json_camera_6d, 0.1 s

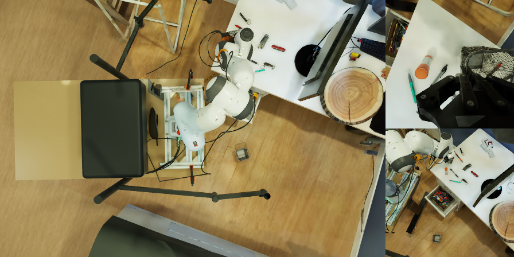R 263 -489 1850, 1 -10 100, -15 -98 -9, 6. Camera 1982, -2 0 -100
{"arm": {"position": [0.263, -0.489, 1.850], "rotation": [-0.988, 0.154, 0.022, -0.155, -0.983, -0.095], "gripper": 0.006}}

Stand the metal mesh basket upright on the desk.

{"arm": {"position": [0.263, -0.491, 1.871], "rotation": [-0.988, 0.151, 0.018, -0.152, -0.983, -0.099], "gripper": 0.000}}
